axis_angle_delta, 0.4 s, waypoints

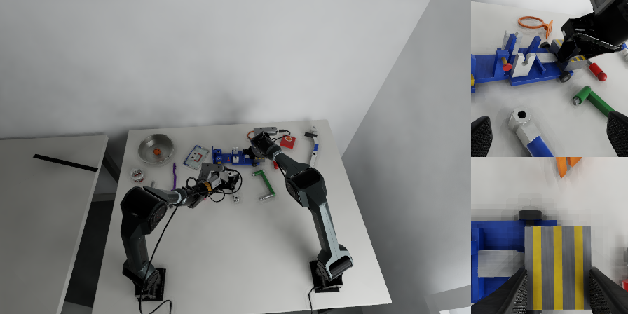R 491 -117 44, 34 -3 -94, -2 -100 3, 48. L 369 32 86, 68 -57 -47, -43 -82 38, 94. Camera -187 15 1029, 57 -2 -82, -4 -100 -1

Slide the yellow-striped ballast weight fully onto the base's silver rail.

right position: 0.1 0.3 -0.2; rotation: -0.24 0.97 0.06 0.4; gripper: 0.4
left position: 0.0 0.0 0.0; rotation: 0.28 -0.40 -0.87 0.3
